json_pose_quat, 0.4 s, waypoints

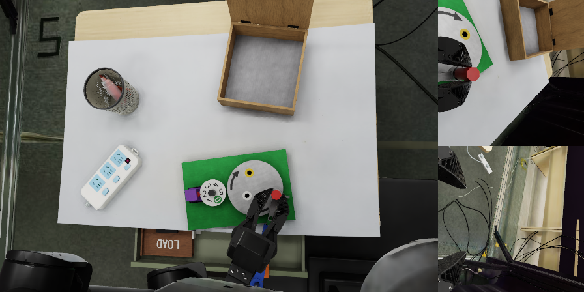R 486 -335 195, 79 22 -57, 27 -96 0, 92. L 121 223 88, 73 -33 -59, -41 -91 0, 20. Camera 147 216 865, 10 17 -98, 3 -99 -17
{"right": {"position": [0.486, -0.335, 0.195], "rotation": [0.064, -0.878, -0.121, -0.459], "gripper": 0.092}, "left": {"position": [0.121, 0.223, 0.088], "rotation": [0.094, 0.873, -0.187, 0.440], "gripper": 0.020}}

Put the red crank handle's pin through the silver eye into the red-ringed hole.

{"left": {"position": [0.120, 0.223, 0.088], "rotation": [0.093, 0.871, -0.196, 0.440], "gripper": 0.030}}
